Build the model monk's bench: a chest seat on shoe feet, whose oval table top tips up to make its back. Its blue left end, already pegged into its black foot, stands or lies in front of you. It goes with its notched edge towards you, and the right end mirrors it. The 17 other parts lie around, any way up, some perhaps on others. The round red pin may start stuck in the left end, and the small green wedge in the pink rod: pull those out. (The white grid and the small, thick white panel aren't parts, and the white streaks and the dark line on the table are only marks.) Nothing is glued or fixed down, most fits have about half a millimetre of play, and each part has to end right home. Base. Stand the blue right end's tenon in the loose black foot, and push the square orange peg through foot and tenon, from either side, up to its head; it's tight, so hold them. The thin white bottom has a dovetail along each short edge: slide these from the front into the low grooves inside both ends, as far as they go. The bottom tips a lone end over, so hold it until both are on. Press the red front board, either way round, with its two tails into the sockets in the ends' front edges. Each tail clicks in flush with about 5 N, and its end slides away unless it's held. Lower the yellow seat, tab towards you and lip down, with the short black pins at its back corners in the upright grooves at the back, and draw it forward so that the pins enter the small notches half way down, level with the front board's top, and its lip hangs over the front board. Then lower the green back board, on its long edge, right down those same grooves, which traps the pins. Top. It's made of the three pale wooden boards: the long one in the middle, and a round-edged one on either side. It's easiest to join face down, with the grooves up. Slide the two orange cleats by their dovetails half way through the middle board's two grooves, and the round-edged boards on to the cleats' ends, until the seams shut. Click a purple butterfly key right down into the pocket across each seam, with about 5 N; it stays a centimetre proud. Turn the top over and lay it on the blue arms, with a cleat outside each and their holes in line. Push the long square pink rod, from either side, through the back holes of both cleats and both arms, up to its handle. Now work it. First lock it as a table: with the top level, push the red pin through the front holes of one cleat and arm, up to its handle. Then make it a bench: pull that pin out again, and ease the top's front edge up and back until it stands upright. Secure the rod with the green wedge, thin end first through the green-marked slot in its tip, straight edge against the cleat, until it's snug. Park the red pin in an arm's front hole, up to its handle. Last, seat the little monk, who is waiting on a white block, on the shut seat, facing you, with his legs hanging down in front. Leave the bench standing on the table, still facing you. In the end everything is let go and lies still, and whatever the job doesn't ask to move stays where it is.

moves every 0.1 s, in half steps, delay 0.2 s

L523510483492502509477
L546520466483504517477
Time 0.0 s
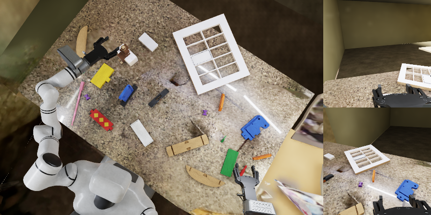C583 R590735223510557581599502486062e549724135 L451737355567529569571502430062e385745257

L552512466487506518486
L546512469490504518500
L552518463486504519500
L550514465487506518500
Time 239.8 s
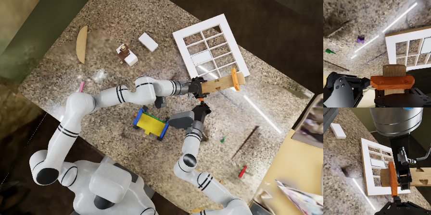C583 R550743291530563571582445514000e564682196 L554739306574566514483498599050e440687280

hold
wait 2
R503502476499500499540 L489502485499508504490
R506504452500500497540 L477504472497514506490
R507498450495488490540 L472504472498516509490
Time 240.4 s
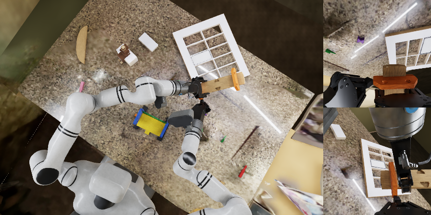C583 R549743291530563571582445515004e564682196 L554739305574566513484498599050e439687281

R502492462488476484533 L468506476499516510490
R498484472488472481520 L470504476499516510490
R496482475488472481509 L470504473499516510490
R492482476488472484500 L472504475499514510490
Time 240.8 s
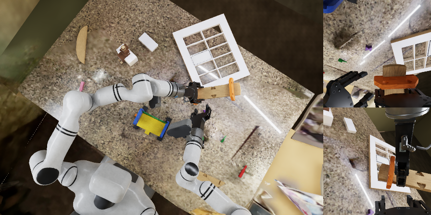C583 R549743283526565571574439528056e565677189 L548740298571570504497498600050e438687282

R489478479489472482500e496470462 L470502473500516508490
R486478480491472484500e495474466 L472502472500518508490
R486484477489472482500 L472504475499518510490
R486484477489472482500 L470504476501516511490
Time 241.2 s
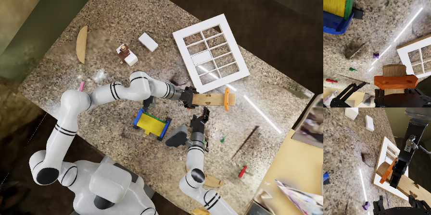C583 R545739278519569570557434549061e564670181 L543741292566575495510498599050e437686282

R483480480491470484500 L473502470502516510490
R483480480492470482500 L473502470503518508490
R486482480493472483500 L473502473503518508490
R482486478493472483500 L474502475502516510490
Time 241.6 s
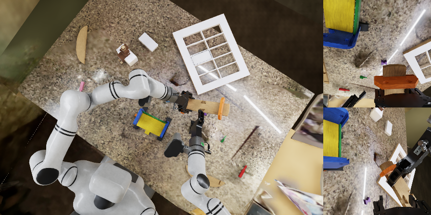C583 R541736273513572568534433566061e563664175 L537742286559579488522498597050e437684282

R482486478492472482500 L476500473502516510490
R480488477492470482500 L476502473503518508490
R482486478492470485500 L476502470503518508490
R485488478492472485500 L476504473503518508490
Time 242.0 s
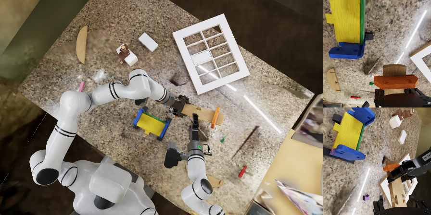C583 R537734269507575566508434575061e560660170 L532743281552583483535498594050e438683281

R486488477493472483500e498498485 L477502472503518508490
R484490475492470482500e499502486 L479504473503518508490
R487496472491472484500 L479504473503518508490
R486494474492470485500 L480506474503518508490
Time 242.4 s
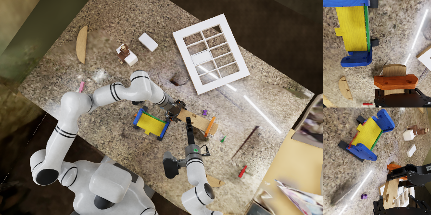C583 R532731264501578563481439577061e559659167 L527743276545587479547498588050e439682280

R486492474492470485500 L480506474503518508490
R487492475492472485500 L481508473503518508490
R484494475492470485500 L483508474506518508490
R483494477492468485500 L483506477505518507490
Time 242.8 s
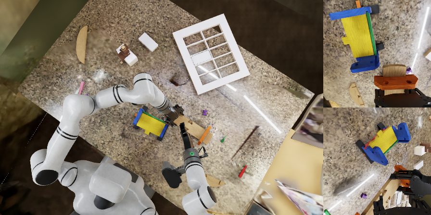C583 R528730259497582558455447572061e558658165 L523744270537589475558498581050e442681278

R485494478494470486500 L483504477505520507490
R483496480494468486500 L483502480505518507490
R482498478492468485500e511514518 L482500478506518505490
R482500478492468488500e513514522 L482502481506518505490
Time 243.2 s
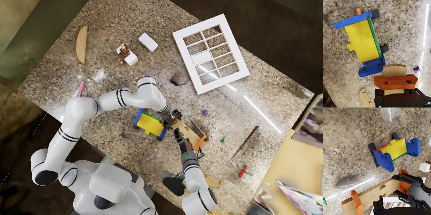C583 R525729254493585552433457561061e559658166 L520745266530592474569498573050e444680276

R480502480492466488500 L481502483506520505490e514504491
R483504477492468485500 L482500484503520505490
R479500479494466486500 L481502483503520505490
R482502478494466486500 L482500487504518504490
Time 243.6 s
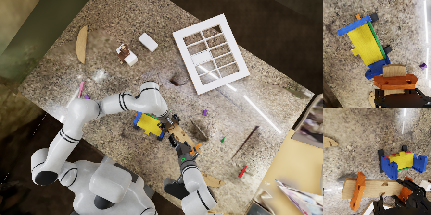C583 R521729250490588546416468544061e560660169 L516745262524594474578498562050e446679274

R483504477494468486500 L482496487504518504490
R482504476494466486500 L481496488504518504490
R483504477494466486500 L481496488504520504490
R484504475494466486500 L481494488504520504490
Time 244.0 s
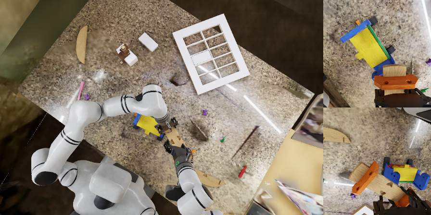C583 R517730245489592539405479523061e561661174 L513745259518595474586498551050e448679272

R484506475494466486500e502510537 L482494490503518503490
R491504486495480490500e503510527 L487496494501512501490
R492504488497482492500 L488496495503510503490
R492502485497478492500 L488494495504512501490
